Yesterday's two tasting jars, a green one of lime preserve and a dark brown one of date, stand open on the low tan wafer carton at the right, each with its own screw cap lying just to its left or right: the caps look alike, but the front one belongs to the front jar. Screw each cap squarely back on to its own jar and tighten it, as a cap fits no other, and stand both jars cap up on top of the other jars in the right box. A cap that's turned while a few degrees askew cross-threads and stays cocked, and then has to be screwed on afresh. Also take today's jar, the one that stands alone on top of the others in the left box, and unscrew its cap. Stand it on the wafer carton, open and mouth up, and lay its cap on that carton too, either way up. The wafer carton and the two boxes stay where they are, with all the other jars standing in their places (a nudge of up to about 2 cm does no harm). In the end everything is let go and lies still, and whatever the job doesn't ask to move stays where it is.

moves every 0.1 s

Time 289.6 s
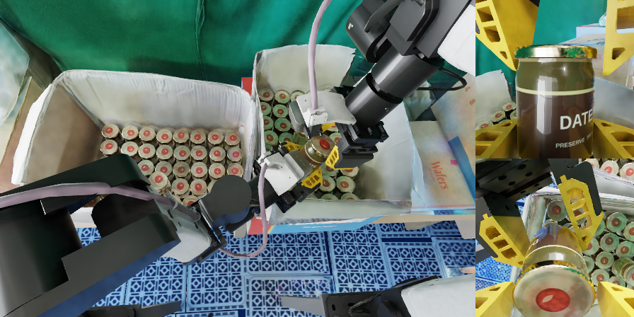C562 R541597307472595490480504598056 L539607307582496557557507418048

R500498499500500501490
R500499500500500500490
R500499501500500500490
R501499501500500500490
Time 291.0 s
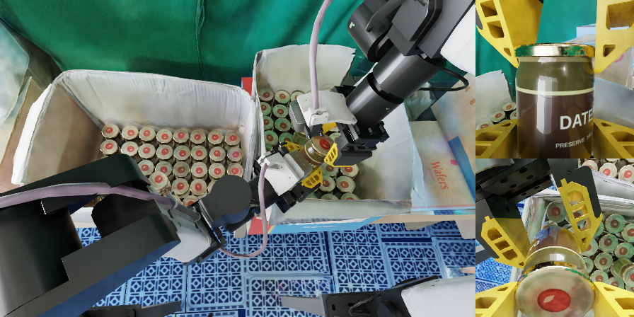C562 R541596307471595491480504598048 L539607307582496557557507418048

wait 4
R499503499
R499506498
R500506498497508499500
R501506497494516498500
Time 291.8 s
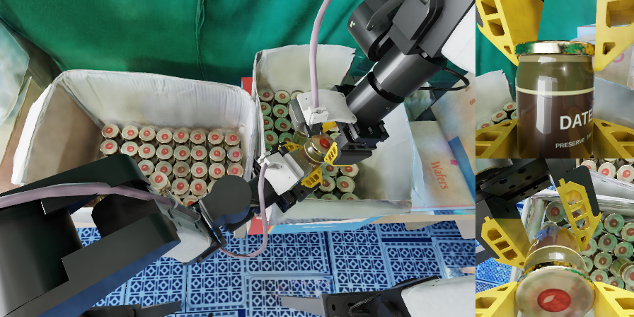C562 R541596308471595491483504598048 L539607307582496557557507418048

R501506497492522498500
R501506497491526498500
R501506497490527498500
R501506497490528497500
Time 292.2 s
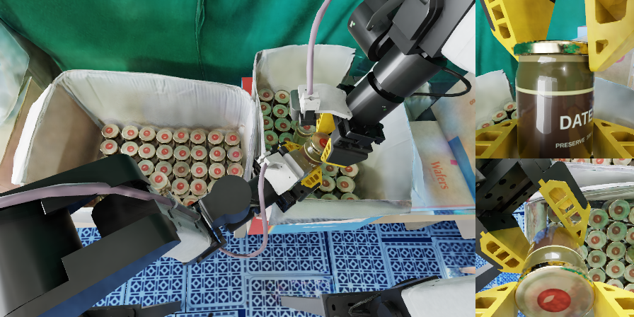C562 R541596307471595491506511599048 L539607307582496557557507418048

R500506496490529497500
R501506497490529497500
R502506497490529497500
R502506497490529497500
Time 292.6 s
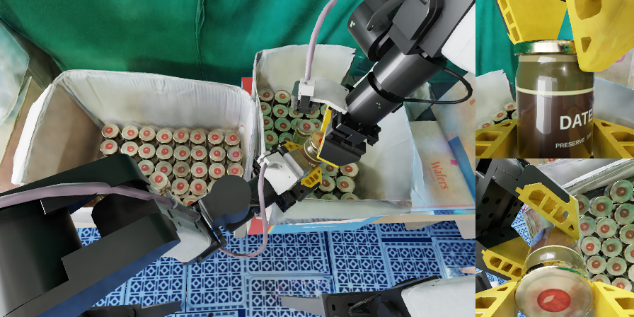C562 R541596307471595491532519593048 L539607307582496557558507418048

R501506497490529497500
R502506496490529497500
R502506496490529497500
R502506496490529497500
